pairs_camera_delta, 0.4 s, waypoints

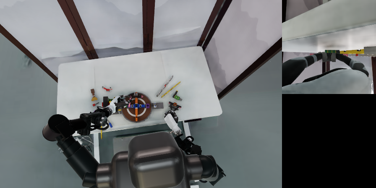R 222 130 1259, 36 -57 74, -91 -37 16, 22, tips -30 131 183, -35 170 191, -34 130 137, -57 133 135, -75 133 133. L -66 29 1088, 94 -33 4, -24 -57 78, 26, tips 47 129 182, 54 170 190, 48 129 136, 70 130 131, 89 132 128. Camera 1244, -2 -36 -93

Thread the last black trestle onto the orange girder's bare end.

R: position x=+1 y=+2 z=+1 rotation rx=-0.2 ry=+0.2 rz=+0.2 grip=-22 thumb thumb_x=+0 thumb_y=-1 thumb_z=+0 | L: position x=+0 y=+0 z=+0 grip=+1 thumb thumb_x=+0 thumb_y=+1 thumb_z=+0 index index_x=+0 index_y=+0 index_z=+0 ring ring_x=+0 ring_y=+0 ring_z=+0
